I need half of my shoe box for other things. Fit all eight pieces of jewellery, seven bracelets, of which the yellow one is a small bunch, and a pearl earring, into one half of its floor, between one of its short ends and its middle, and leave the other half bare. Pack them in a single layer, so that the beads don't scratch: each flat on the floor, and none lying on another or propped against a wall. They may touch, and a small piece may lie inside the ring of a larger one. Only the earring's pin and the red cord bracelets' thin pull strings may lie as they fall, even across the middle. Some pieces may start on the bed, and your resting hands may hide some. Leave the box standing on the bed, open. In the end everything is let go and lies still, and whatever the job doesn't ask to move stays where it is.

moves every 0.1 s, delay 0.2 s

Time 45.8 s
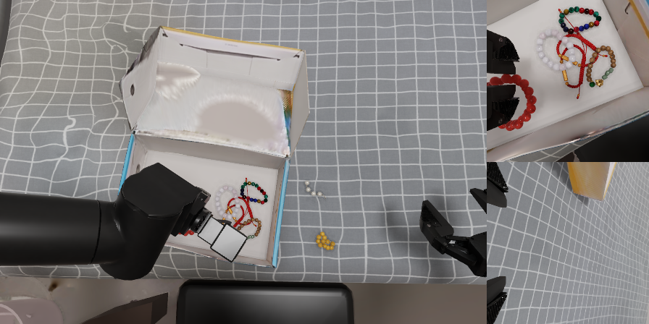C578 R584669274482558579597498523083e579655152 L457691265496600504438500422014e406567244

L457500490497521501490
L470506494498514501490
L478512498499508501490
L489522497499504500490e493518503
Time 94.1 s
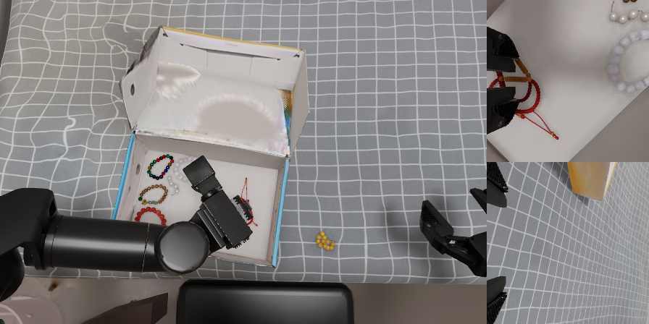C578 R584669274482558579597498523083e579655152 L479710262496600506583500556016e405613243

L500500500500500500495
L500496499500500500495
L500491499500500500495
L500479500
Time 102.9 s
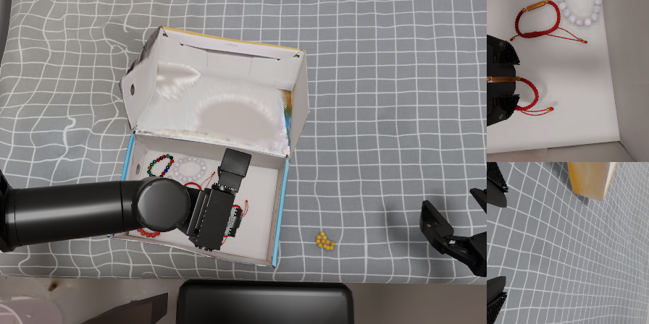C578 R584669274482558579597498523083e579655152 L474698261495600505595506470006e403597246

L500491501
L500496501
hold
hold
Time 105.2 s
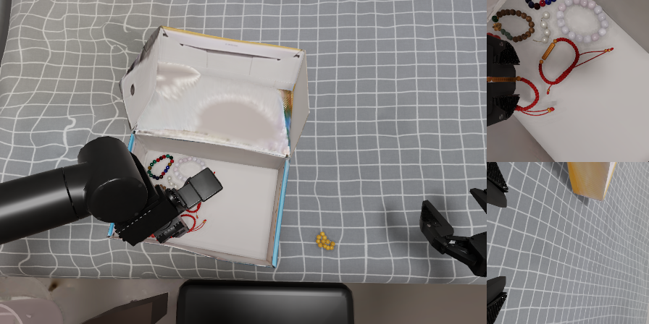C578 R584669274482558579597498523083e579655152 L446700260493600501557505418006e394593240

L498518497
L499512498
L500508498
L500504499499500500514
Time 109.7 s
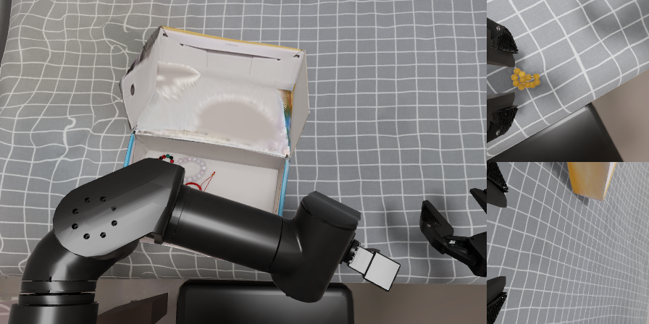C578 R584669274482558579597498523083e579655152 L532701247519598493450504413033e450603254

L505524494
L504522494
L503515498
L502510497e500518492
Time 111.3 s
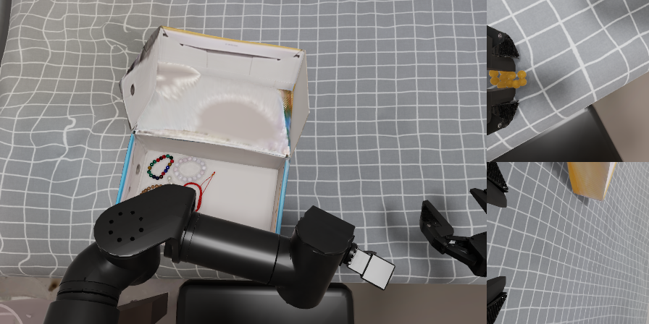C578 R584669274482558579597498523083e579655152 L535714245519598493450503413021e450623247

L495465506
L495466506
L497474505
L498481505
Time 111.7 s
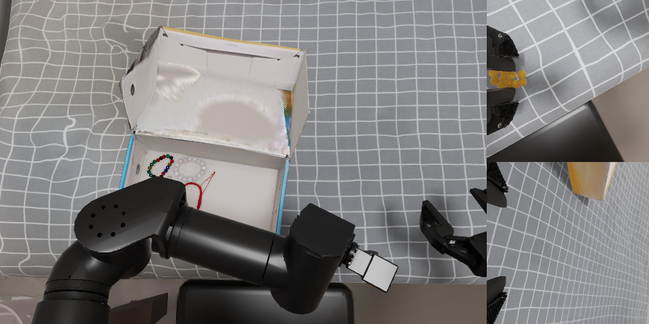C578 R584669274482558579597498523083e579655152 L532703245519598492450503413021e447619250

L499490503
L500496503
L500498503
L500498502
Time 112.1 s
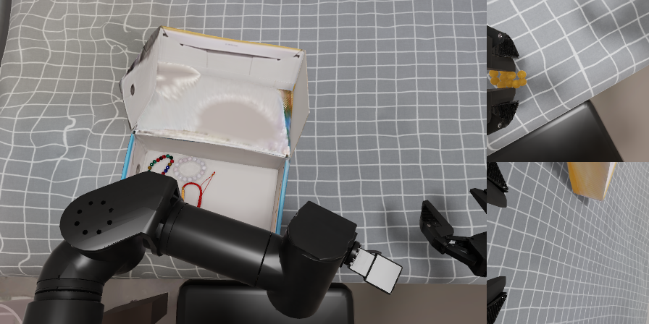C578 R584669274482558579597498523083e579655152 L532697246519598493450504413021e446615251

L500499502
L500499502
L500499502
hold
hold
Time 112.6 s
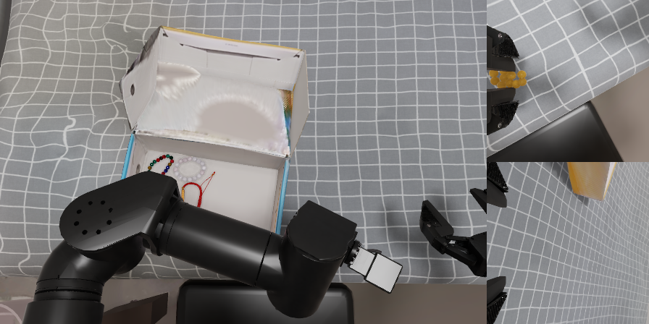C578 R584669274482558579597498523083e579655152 L531697246519598493450504413021e446615251

hold
hold
L498494500
L497488501
L495472503
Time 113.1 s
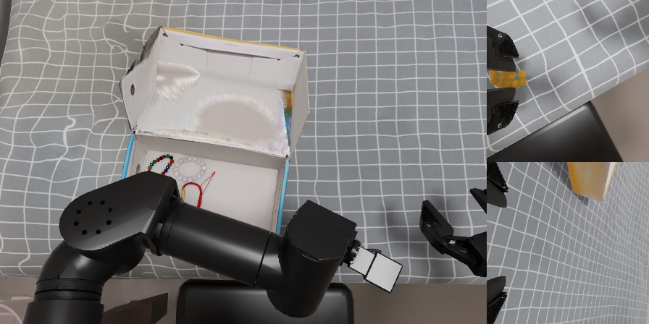C578 R584669274482558579597498523083e579655152 L531696246519598493450504413021e445615251

L493458505
L488452508
L481452510501501500490
L468464513501503501490e468460506
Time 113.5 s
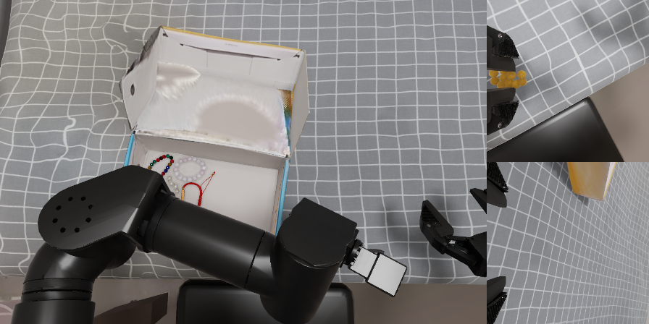C578 R584669274482558579597498523083e579655152 L528685247519598492450503413021e442609253

L459475515502504501490e457460502
L446487518502505501490
L439494517501507501490
L434497519501506502490
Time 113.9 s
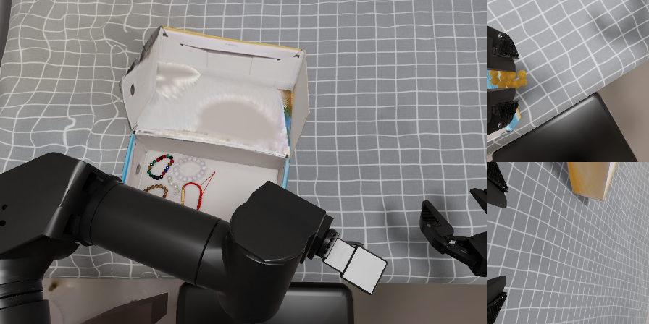C578 R584669274482558579597498523083e579655152 L512671251518598491445503417020e425594253

L435497518502506502490
L435497518502506502490
L435497517501506502490
L435497517501506502490
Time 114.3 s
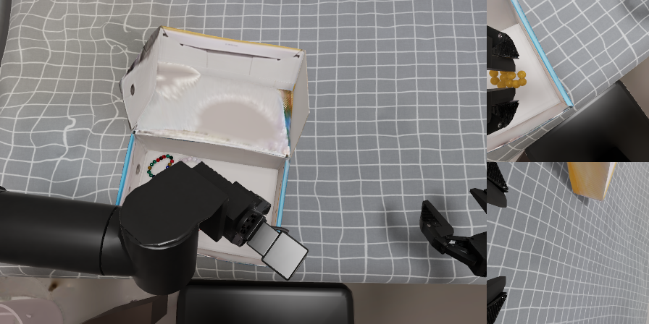C578 R584669274482558579597498523083e579655152 L486670258515598491436503423020e400585244

L435497517501505502490
L437508517500505501490
L439520516500506501490e473505467
L447534510500505502490e483508478
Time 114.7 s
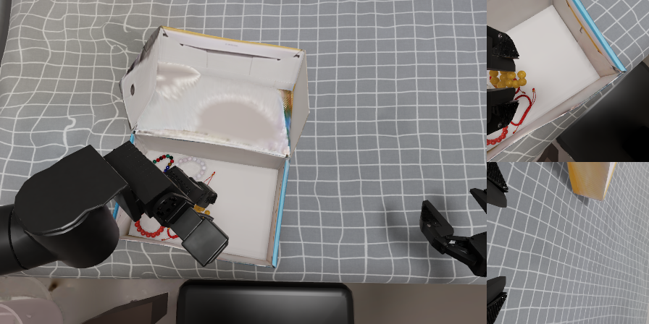C578 R584669274482558579597498523083e579655152 L463669264513599491430502429020e384583231

L455540507500503502490
L472547501499502501490
L484553498
L495546494
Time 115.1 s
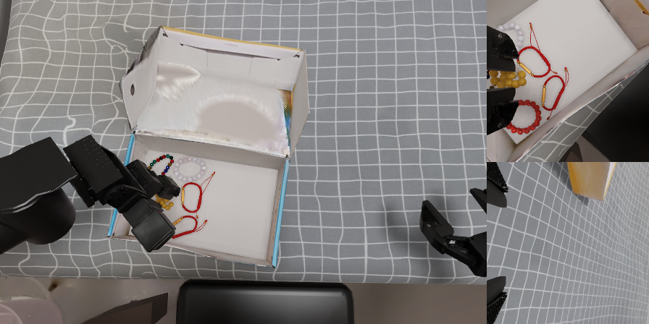C578 R584669274482558579597498523083e579655152 L444683269510599491425502434020e377587222

L500536493
L503529495
L502528496
L501521496
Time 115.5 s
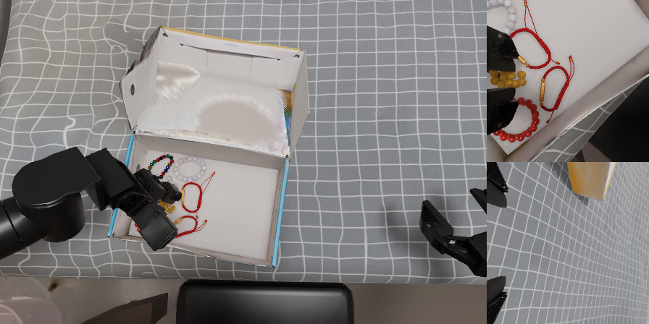C578 R584669274482558579597498523083e579655152 L442699268510599491425502434020e379592225

L500515497
L500509499
L500506499
L500504500500501500514
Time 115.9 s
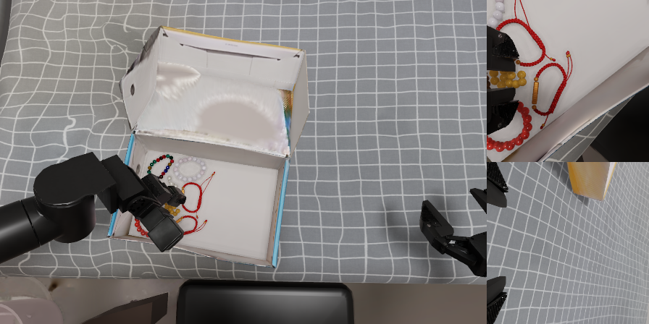C578 R584669274482558579597498523083e579655152 L442707267510599490425501434020e381595227

L499502500500501500511
L500501500500501500508
hold
hold
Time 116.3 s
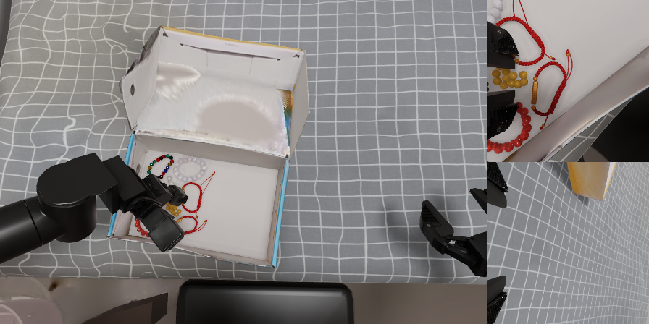C578 R584669274482558579597498523083e579655152 L442708267510599490424501435029e381595228

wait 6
L499498500
L499495500
L498486501
L498479502
L495466506501494501500
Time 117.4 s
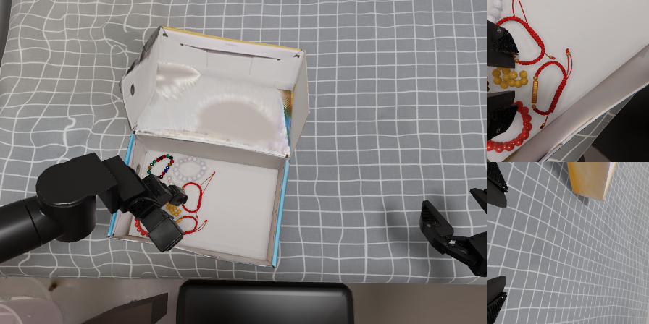C578 R584669274482558579597498523083e579655152 L442707266510599490424501435029e381595227

L493456508502490502500
L486441512505479505500
L481430513507469508500
L480429513508466507540
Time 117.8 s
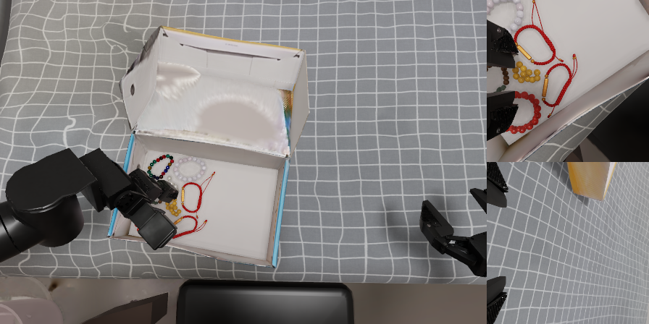C578 R584669274482558579597498523083e579655152 L438692268507599492432499426029e377590222

L481433512509466506540
L486448510508475504540
L492460507506486502527
L496480503502494500515
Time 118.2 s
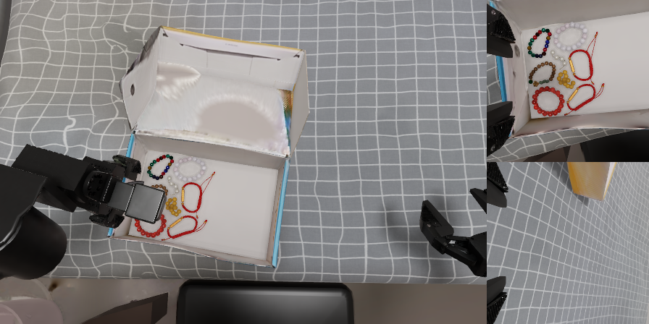C578 R584669274482558579597498523083e579655152 L430667273498600503473502404061e374583216

L500492502501498500507
L500499499
hold
hold
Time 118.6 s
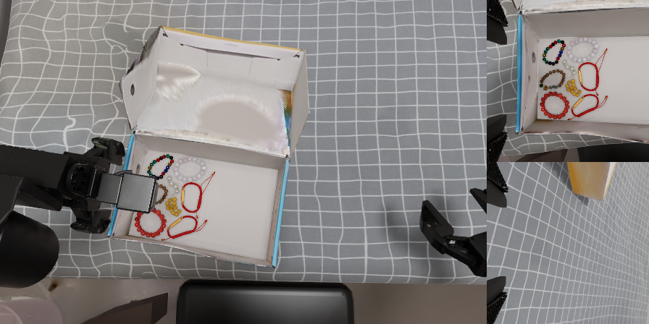C578 R584669274482558579597498523083e579655152 L428659274496600506482505402082e374581216

hold
hold
hold
hold
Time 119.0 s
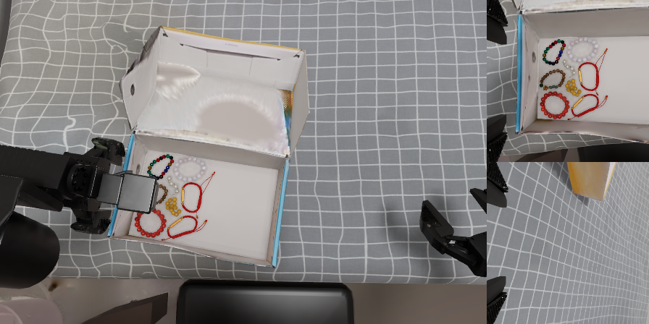C578 R584669274482558579597498523083e579655152 L428659274496600506482505402083e374581216

hold
hold
hold
hold
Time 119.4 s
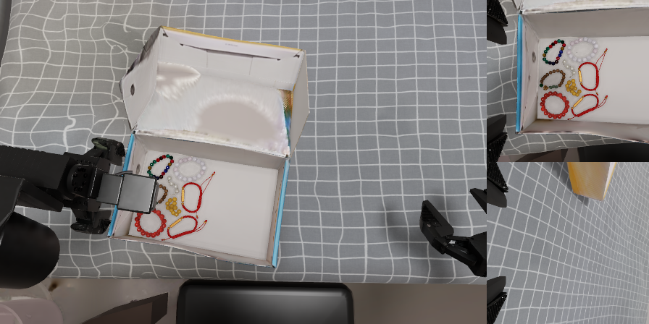C578 R584669274482558579597498523083e579655152 L428659274496600506482505402083e374581216

hold
hold
hold
hold
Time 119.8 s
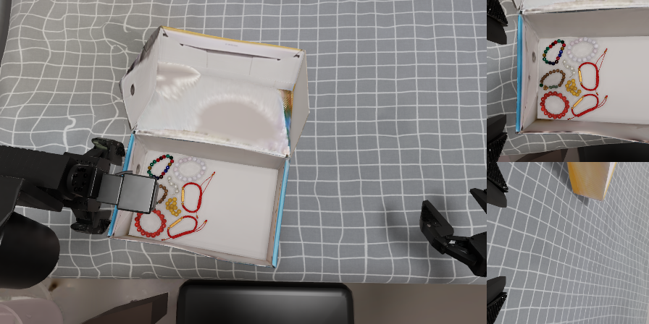C578 R584669274482558579597498523083e579655152 L428659274496600506482505402083e374581216

done
